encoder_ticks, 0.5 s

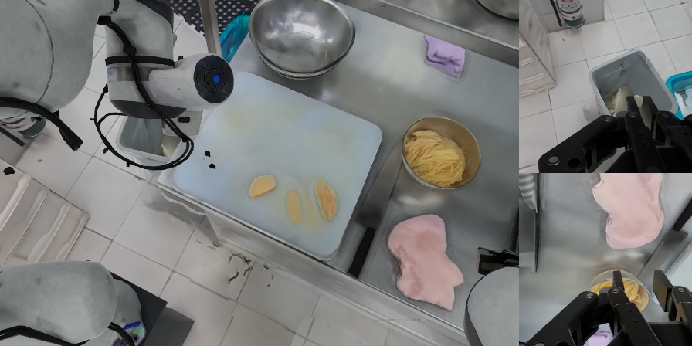R joints -12 -44 14 -168 28 142 -41, 375 -279 244, 33 13 -94, -34 94 1, 34. L joints 34 1 -31 -149 69 140 47, 447 422 118, 15 62 -77, 97 -24 0, 11. Camera 127 11 876, 31 15 -94, 44 -90 0
1915,1551,2202,139,2365,3658,1583,34,2434,2056,1696,354,2838,3640,2582,11

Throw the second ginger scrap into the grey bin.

1915,1551,2202,139,2365,3658,1583,34,2450,2143,1739,397,3170,3561,2433,0
